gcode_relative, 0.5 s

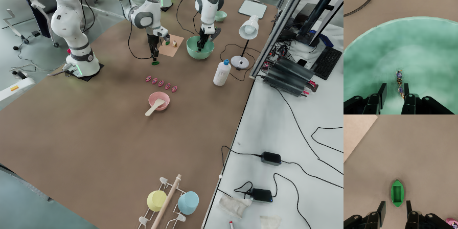R 327 -241 50, 6 -9 -99, 74 -66 11, 37. L 569 34 51, -3 7 -100, -14 -99 -6, 31. Camera 861 -1142 883, -21 53 -82, 89 45 6

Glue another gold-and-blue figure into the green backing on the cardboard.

T1 G91 G1 X-0.4 Y0.2 Z-0.3 A0.0 B0.0 C0.0 S37.0
T2 G91 G1 X0.0 Y-0.4 Z0.4 A0.2 B-0.1 C0.2 S31.1
